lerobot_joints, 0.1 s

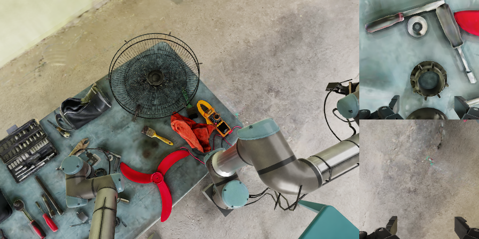R joints -16 -80 89 -109 -72 -40, 42 -919 307, 25 -25 -93, 89 45 12, 88. L joints 62 -74 116 -126 -85 231, 501 193 55, -4 12 -99, -98 -20 2, 84. Camera 173 -110 1289, 22 -18 -96, -64 -77 0
{"right_j1.pos": -16.0, "right_j2.pos": -80.3, "right_j3.pos": 89.0, "right_j4.pos": -109.2, "right_j5.pos": -71.7, "right_j6.pos": -39.8, "right_grip.pos": 100, "left_j1.pos": 62.4, "left_j2.pos": -74.4, "left_j3.pos": 115.9, "left_j4.pos": -126.4, "left_j5.pos": -85.2, "left_j6.pos": 230.7, "left_grip.pos": 96}

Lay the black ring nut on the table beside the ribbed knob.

{"right_j1.pos": -16.0, "right_j2.pos": -80.3, "right_j3.pos": 89.0, "right_j4.pos": -109.2, "right_j5.pos": -71.7, "right_j6.pos": -39.8, "right_grip.pos": 100, "left_j1.pos": 62.1, "left_j2.pos": -75.1, "left_j3.pos": 116.9, "left_j4.pos": -128.3, "left_j5.pos": -86.5, "left_j6.pos": 233.3, "left_grip.pos": 100}
